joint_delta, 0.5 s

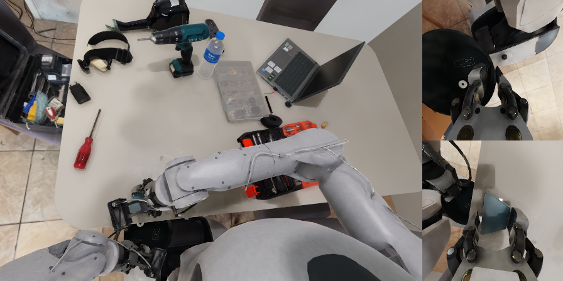R joints -12 -97 -14 -90 -21 -5 57, 192 217 28, -12 41 -91, 96 30 0, 64. L joints 94 -10 -30 -124 101 -29 -3, 29 217 -73, -19 -49 -85, -93 36 1, 10. Camera 162 191 705, 31 -28 -91, -8 -96 27

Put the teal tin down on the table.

R488505490456493547506499 L500500500500500500500490
